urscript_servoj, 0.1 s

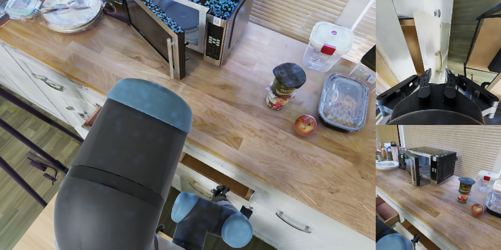R joints -256 -69 146 -150 -67 7, 289 -210 -59, 32 35 -88, -94 0 -34, 39. Camera 81 -239 879, 39 23 -89, 51 -86 0
servoj([-4.4736, -1.2104, 2.5481, -2.6241, -1.1666, 0.1198])
rq_move(138)

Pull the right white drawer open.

servoj([-4.4121, -1.2269, 2.5110, -2.6048, -1.2000, 0.2002])
rq_move(137)
